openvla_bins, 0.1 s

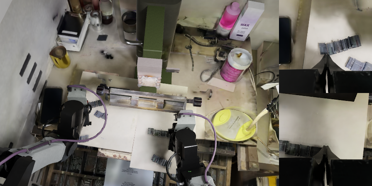R 131 140 906, -3 -53 85, 100 -1 3, 0. L -211 61 942, 1 -52 86, 100 4 1, 0. Camera 901, 2 -43 -90

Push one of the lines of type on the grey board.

128 125 125 129 128 128 0 128 128 128 128 128 128 0
